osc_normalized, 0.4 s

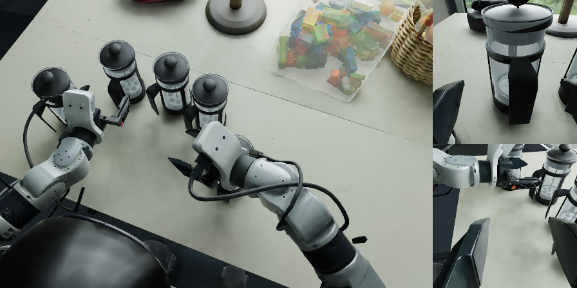R 256 57 185, 16 93 -32, 99 -17 0, 49. L 344 270 105, 97 15 -18, 15 -99 -2, 83. Camera 83 -70 686, 37 14 -92, 35 -94 0

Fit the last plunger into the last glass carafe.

[0.000, 0.000, 0.000, 0.000, 0.000, 0.000, -0.19, -0.311, -0.059, 0.034, -0.008, 0.000, -0.006, -0.99]
